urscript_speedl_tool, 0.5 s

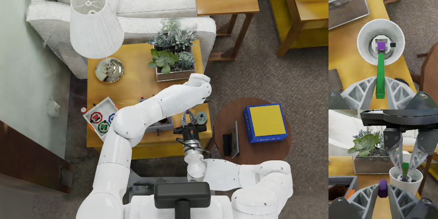R 90 1309 470, -8 23 97, 100 0 8, 17. L 129 1298 537, 7 96 27, 97 0 -26, 11. Camera 1423, -1 94 35, 100 1 0

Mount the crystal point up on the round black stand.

speedl(in_tool([0.000, 0.000, 0.000, 0.00, 0.00, 0.00]), a=5) # right
rq_move(228) # right
speedl(in_tool([-0.010, 0.000, -0.001, 0.00, 0.00, 0.00]), a=5) # left
rq_move(255) # left
